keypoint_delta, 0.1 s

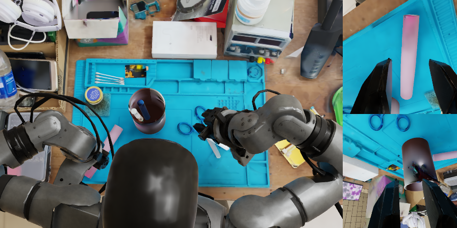R 59 805 199, -45 84 32, -64 -5 -76, 25. L -165 906 142, 1 100 0, -87 1 50, 40. Camera 955, 0 97 26, 100 0 0

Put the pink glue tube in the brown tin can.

R500500500503500503497500496 L491521486495500504502501499
